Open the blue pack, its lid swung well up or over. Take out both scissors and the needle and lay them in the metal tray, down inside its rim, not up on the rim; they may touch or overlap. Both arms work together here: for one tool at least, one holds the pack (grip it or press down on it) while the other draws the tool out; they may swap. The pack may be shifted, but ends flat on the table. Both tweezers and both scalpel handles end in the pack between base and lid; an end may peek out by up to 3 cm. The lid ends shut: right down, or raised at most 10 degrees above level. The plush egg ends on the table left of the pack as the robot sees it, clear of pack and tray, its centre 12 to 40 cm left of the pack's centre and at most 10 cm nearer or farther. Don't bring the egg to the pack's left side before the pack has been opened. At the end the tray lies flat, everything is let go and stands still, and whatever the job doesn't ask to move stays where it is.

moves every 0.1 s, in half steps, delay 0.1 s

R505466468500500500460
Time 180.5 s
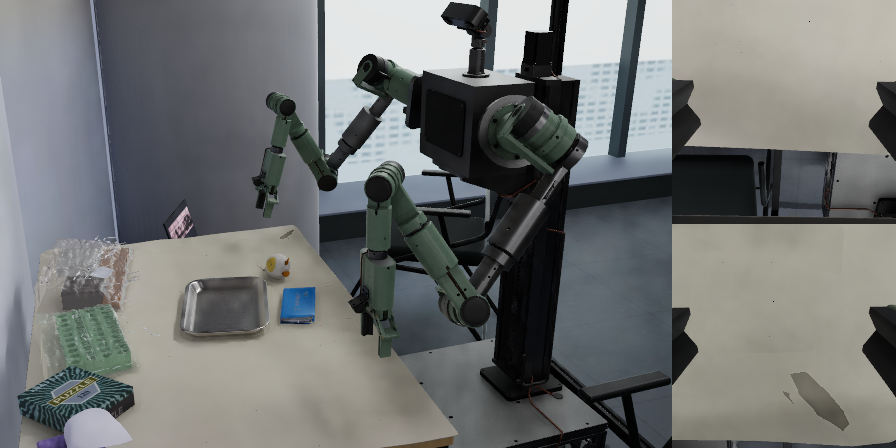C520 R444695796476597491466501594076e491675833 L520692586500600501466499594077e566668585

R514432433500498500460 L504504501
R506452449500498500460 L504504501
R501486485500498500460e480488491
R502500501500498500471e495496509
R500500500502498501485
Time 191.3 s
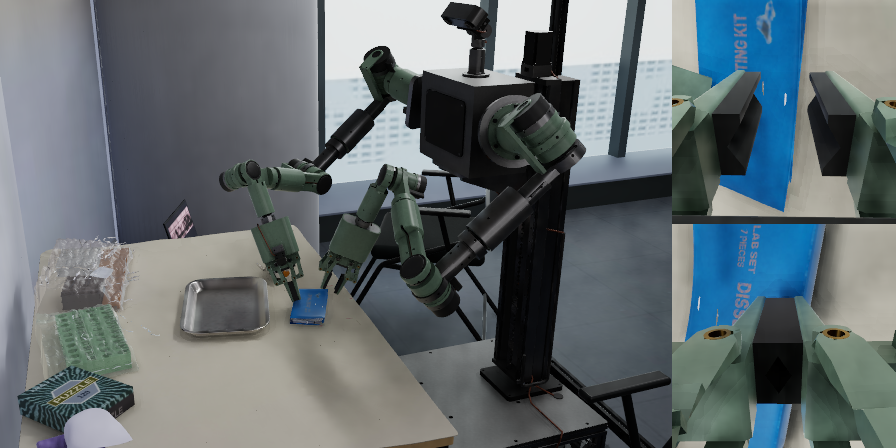C520 R475709683533589468406530486000e488658771 L494705686462591519592539498024e542656600

L487528495e507502488
L496506499
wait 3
L500502500
L502504501
L501504503
L501506503
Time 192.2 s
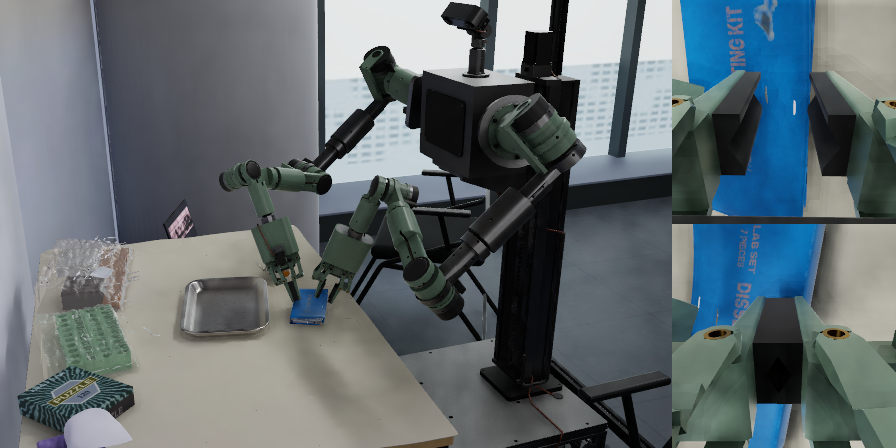C520 R475709683533589468406530486000e488658771 L492709685463591520592538496024e543656598

L500506500
L500504500
L500504500
L500504500
L500506500e508510507
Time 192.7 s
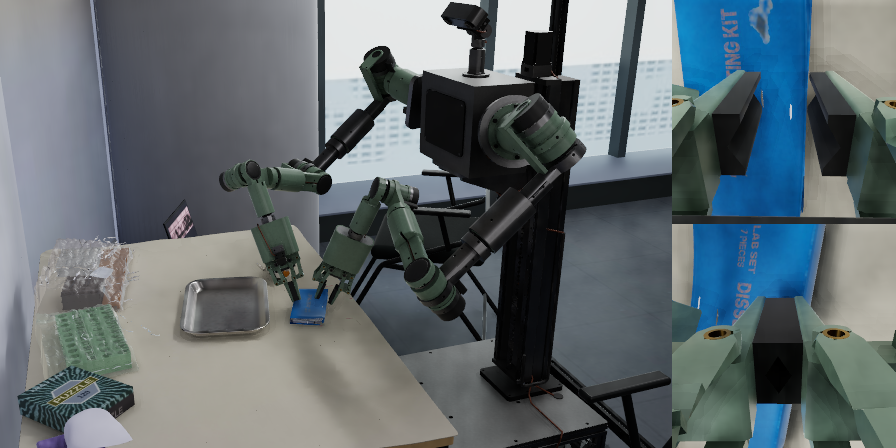C520 R475709683533589468406530486000e488658771 L493710686463591520592538496024e544657598

L500506500e508512507
L502506501
hold
L500504500
L500506500
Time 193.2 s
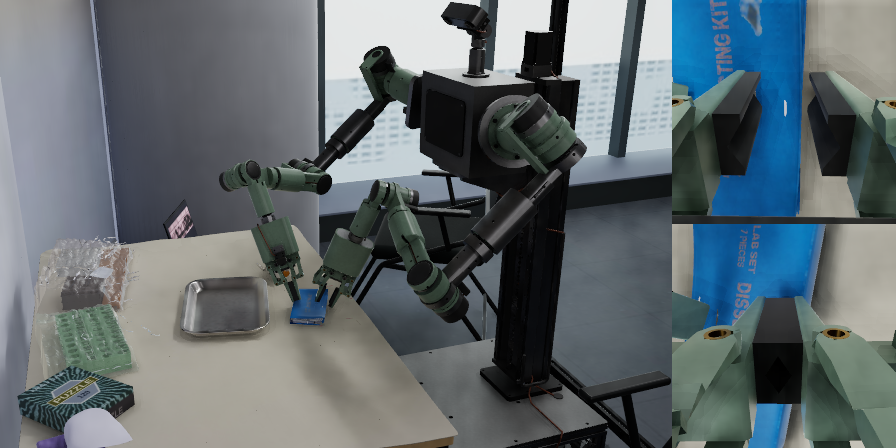C520 R475709683533589468406530486000e488658771 L493712685463591519592538495024e545658598

L500506500
L500504500
L500504500
L500504500
L500500500
hold
L502500501
L503498499
hold
L498498499
L496496501
L493496502
L493498502
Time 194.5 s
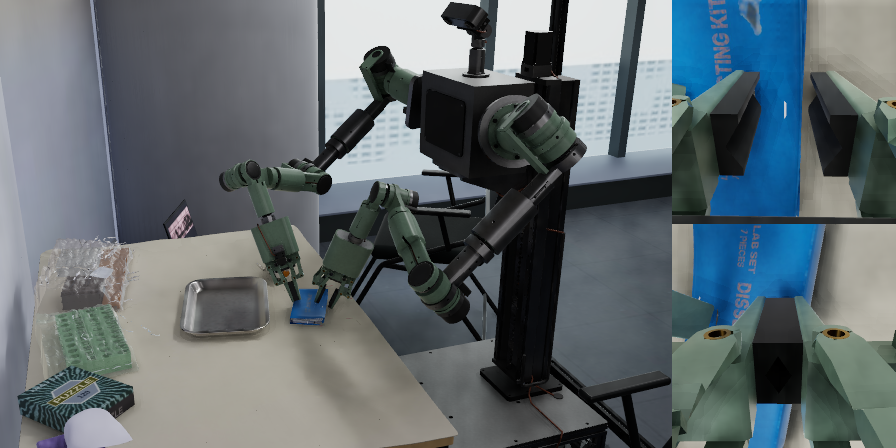C520 R475709683533589468406530486000e488658771 L493713685464591520592538496025e546658598

L493498502
L491498501
L489494500
L489492500
L492486499
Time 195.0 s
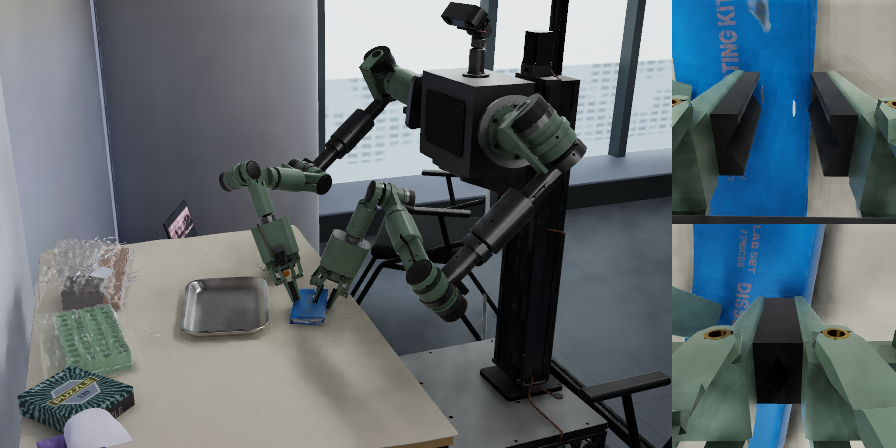C520 R475709683533589468406530486000e488658771 L491713685464591519593537495025e544657598

L492482499
L491478501
L493476502
L491478501
L491478501
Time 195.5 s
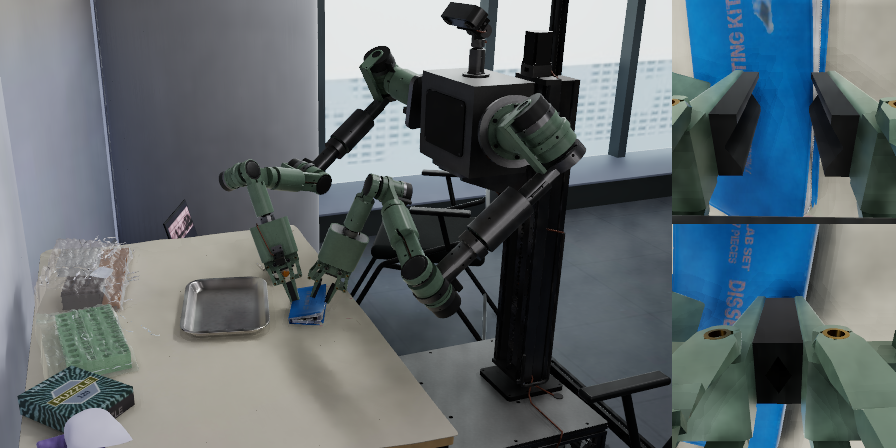C520 R474709683532589468405529487000e487658771 L490708685465592519593537495026e542655599

L491480501e497500508
L491482501e497502508
L496490501
L496496499
R504500501 L496498501
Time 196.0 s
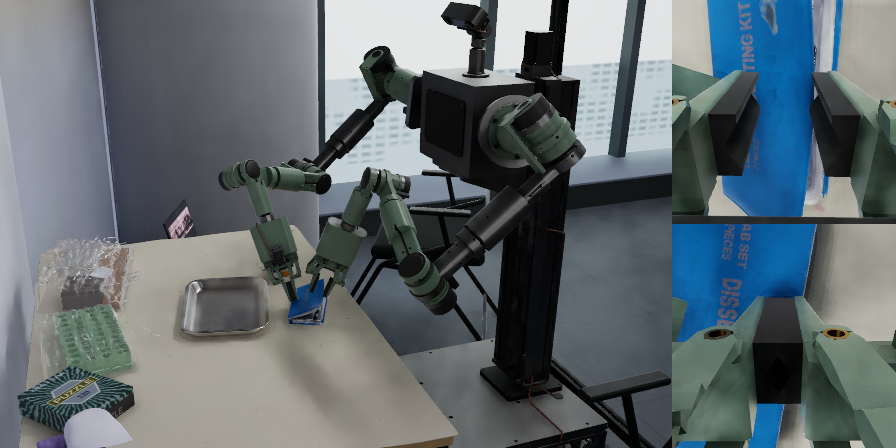C520 R474709683532589468405529487000e487658771 L489705685465592519593537495026e542655600

R504500501 L497498501
L497496501
L496498499
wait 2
L506494502502500513508
L514492503501500526508
R495498502500508500500 L516498504500500530515
R484496503500518500500 L516504502501500528511
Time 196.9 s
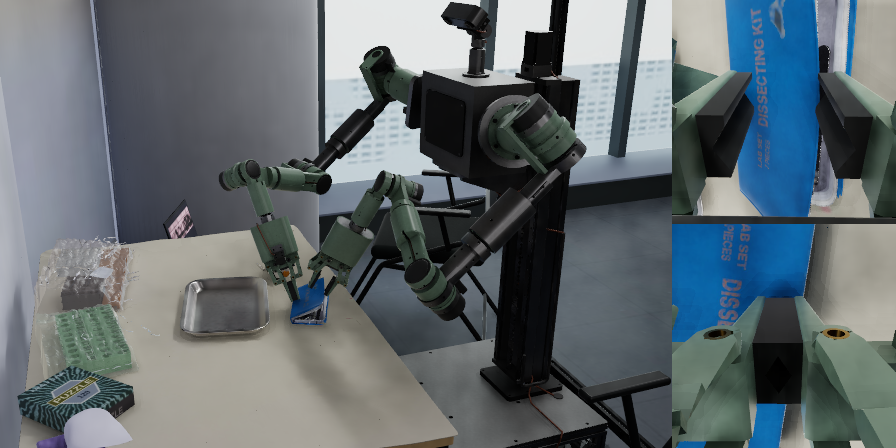C520 R475709683532589467405530489000e487658771 L489703686450585519586551496035e547659599

R484488503500510500500 L511510500501502526516
R487478502 L504516499502500524511e560540486
R490482498 L503512499500500517508e549532494
R495484509 L504512499
R498484518 L500510500
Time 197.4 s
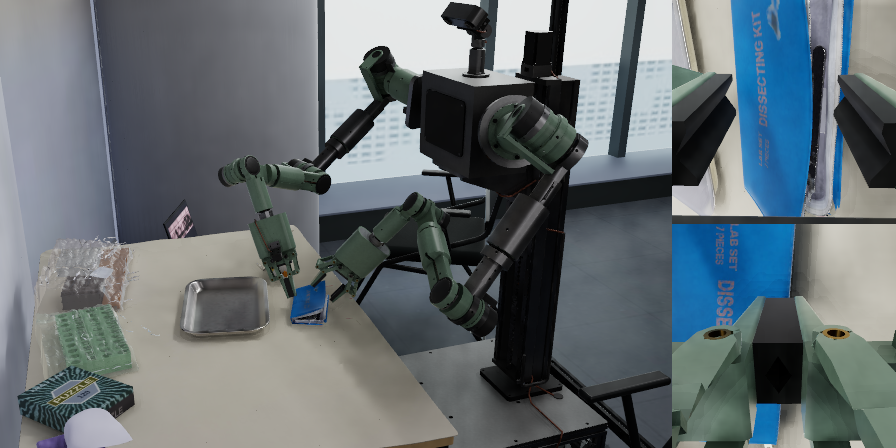C520 R472706685531589467405530493000e487659772 L492706686437575520576565495050e557667596

R496486518 L498508499
R499488519e488506521 L494510500
R500488523e489508524 L489512500e511508504
R499490521 L489510500e513510505
R499490519 L487506502
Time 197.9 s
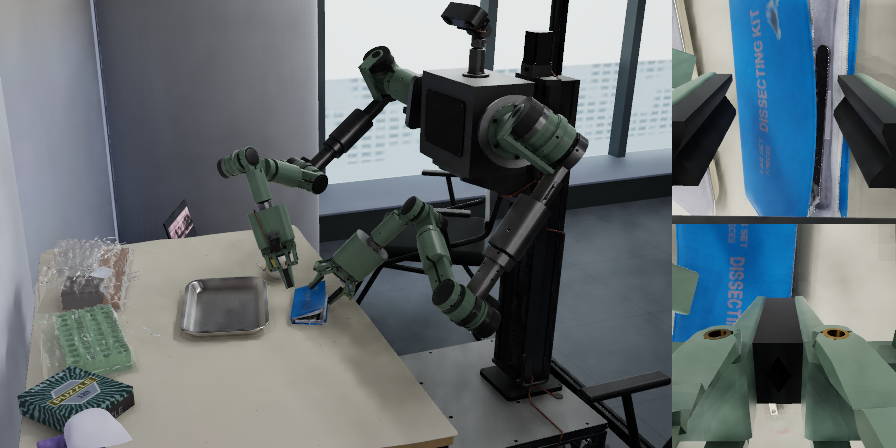C520 R472702690530589466405530493000e485660776 L489708685437575520576565495050e558667596

R501488522 L482500502
R501490520 L484498503
R501490520 L487490502
R500488523 L487482502
R499490519 L489482500
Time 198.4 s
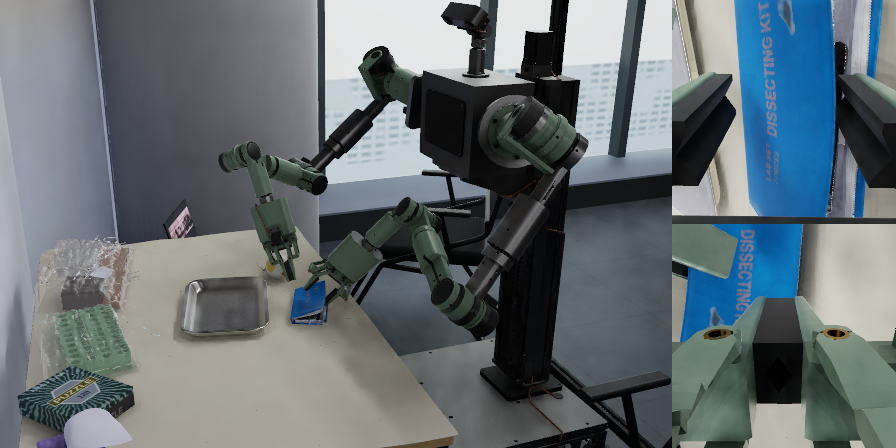C520 R472700695530589467405530493000e484662779 L486707686437575520576565495050e557667597

R501492520497502501500 L491484501e499502508
R502490524 L489482500e498502510
R501492528497500501500 L489480502
R500492523497500503500 L491484501
R503492522 L485482501
